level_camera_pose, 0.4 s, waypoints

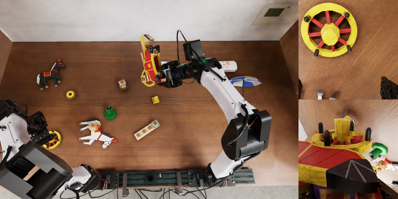R 50 663 388, -75 64 17, 24 51 -83, 47. L -429 765 179, -4 99 12, -54 -12 84, 83. Camera 860, 1 92 39, 100 -1 0
R512666347425564517524551417047 L393691295496599512446488584083

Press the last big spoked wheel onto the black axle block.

R518670349436573524521547415001 L388694290493599507439490579082
